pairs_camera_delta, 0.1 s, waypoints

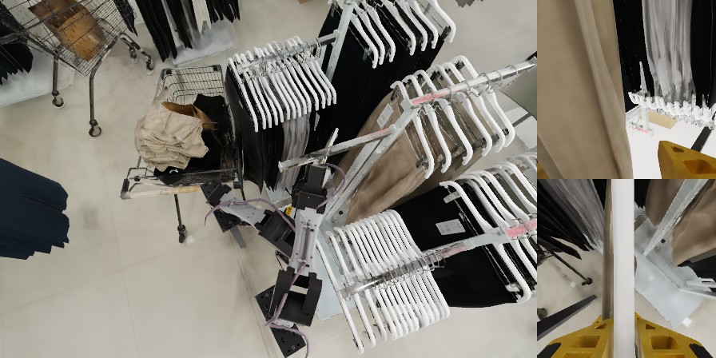R 149 41 996, 20 -10 98, 92 37 -14, 12. L 119 128 1143, 34 -81 48, -93 -38 2, 53. Camera 2122, 0 -36 -93

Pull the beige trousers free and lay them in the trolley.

R: position x=+0 y=-1 z=+1 rotation rx=-0.1 ry=+0.2 rz=+0.1 grip=-12 | L: position x=+7 y=-5 z=-10 rotation rx=-0.5 ry=+1.7 rz=+0.3 grip=-39
